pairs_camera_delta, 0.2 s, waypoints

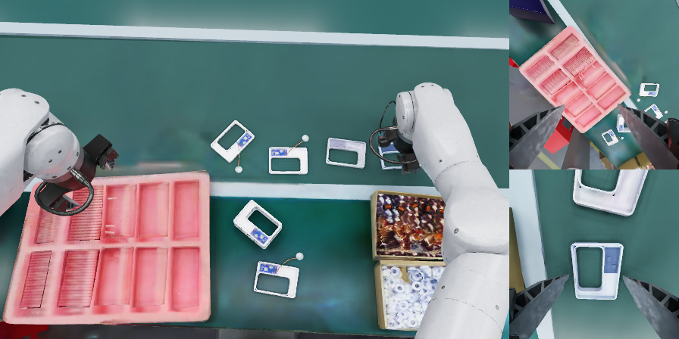R 364 -38 1145, 12 31 94, -7 -95 32, 82. L -286 33 834, 0 32 95, 63 -73 25, 82. Camera 1084, 0 -32 -95

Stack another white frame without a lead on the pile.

R: position x=-2 y=+0 z=+2 rotation rx=+0.0 ry=-0.2 rz=-0.4 grip=-25 | L: position x=+0 y=+0 z=+0 grip=+1
